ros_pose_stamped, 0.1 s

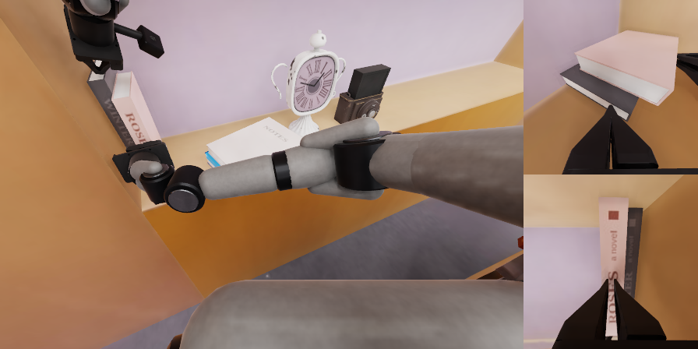R 471 346 114, 89 41 -21, -42 91 0, 8. L 519 396 278, 33 53 -78, -77 -32 -55, 0. Base. Camera 65 60 434, 70 1 -72, 0 -100 -1
right_pose: {position: {x: 0.4709, y: 0.3460, z: 0.1145}, orientation: {x: -0.169, y: 0.759, z: 0.135, w: 0.615}}
right_gripper: {position: 0.0083}
left_pose: {position: {x: 0.5190, y: 0.3961, z: 0.2785}, orientation: {x: -0.812, y: 0.478, z: -0.009, w: 0.333}}
left_gripper: {position: 0.0000}
base: {forward: 0.0000, left: 0.0000, turn_left: 0.000}

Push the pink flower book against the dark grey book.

right_pose: {position: {x: 0.4768, y: 0.3499, z: 0.1161}, orientation: {x: -0.169, y: 0.758, z: 0.136, w: 0.615}}
right_gripper: {position: 0.0089}
left_pose: {position: {x: 0.5182, y: 0.3971, z: 0.2736}, orientation: {x: -0.817, y: 0.476, z: -0.006, w: 0.325}}
